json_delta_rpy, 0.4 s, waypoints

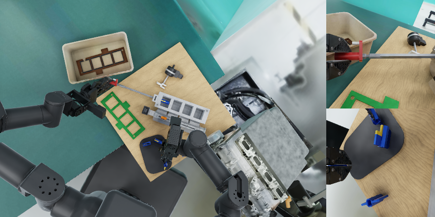R 217 -64 75, -47 -11 -88, 29 -96 -3, 4. L 396 345 96, 71 -22 -67, -70 -12 -71, 16. Camera 356 33 1532, 4 3 -100, 50 -87 0

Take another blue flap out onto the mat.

{"right": {"position": {"x": 0.0, "y": 0.0, "z": -18.0}, "rotation": {"roll": -0.7, "pitch": 0.1, "yaw": 0.1}, "grip": 0.00}, "left": {"position": {"x": -0.4, "y": -0.5, "z": -0.1}, "rotation": {"roll": -0.5, "pitch": 0.4, "yaw": 0.4}, "grip": 0.00}}
